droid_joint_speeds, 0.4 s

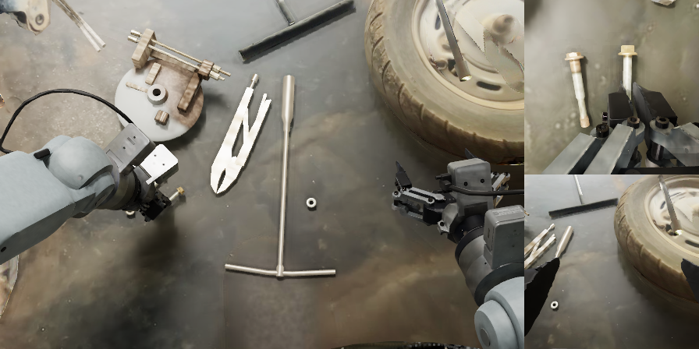R joints -87 70 23 115 19 -28 6, 423 -208 272, 80 13 -58, 14 -99 -3, 92. L joints 8 -58 80 -55 -67 21 14, 440 177 21, 10 -28 -95, -76 -64 11, 7. Camera 125 31 1234, 28 -1 -96, -4 -100 0

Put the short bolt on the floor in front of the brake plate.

[0.00, 0.00, 0.00, 0.00, 0.00, 0.00, 0.00, 0.00, 0.02, -0.03, 0.00, 0.05, 0.00, -0.02, 0.02, 1.00]
